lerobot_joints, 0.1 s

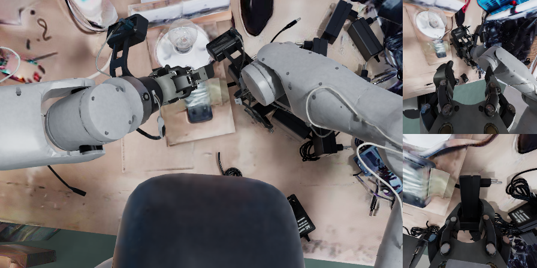R joints 10 -76 -43 -75 24 13 40, 463 -74 35, 13 12 -98, 66 -75 0, 34. L joints -32 -39 25 -129 -94 34 17, 401 42 313, 49 -50 -72, 18 -75 64, 68. Camera 142 0 1280, 17 2 -99, 10 -100 0
{"right_j1.pos": 10.2, "right_j2.pos": -76.4, "right_j3.pos": -42.9, "right_j4.pos": -74.8, "right_j5.pos": 23.9, "right_j6.pos": 12.7, "right_j7.pos": 40.0, "right_grip.pos": 28, "left_j1.pos": -31.9, "left_j2.pos": -39.3, "left_j3.pos": 25.0, "left_j4.pos": -129.0, "left_j5.pos": -93.7, "left_j6.pos": 33.9, "left_j7.pos": 17.4, "left_grip.pos": 56}

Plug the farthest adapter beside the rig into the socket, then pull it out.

{"right_j1.pos": 11.9, "right_j2.pos": -75.0, "right_j3.pos": -42.6, "right_j4.pos": -77.4, "right_j5.pos": 23.9, "right_j6.pos": 13.4, "right_j7.pos": 39.2, "right_grip.pos": 0, "left_j1.pos": -31.9, "left_j2.pos": -39.3, "left_j3.pos": 25.0, "left_j4.pos": -129.0, "left_j5.pos": -93.7, "left_j6.pos": 33.9, "left_j7.pos": 17.4, "left_grip.pos": 57}
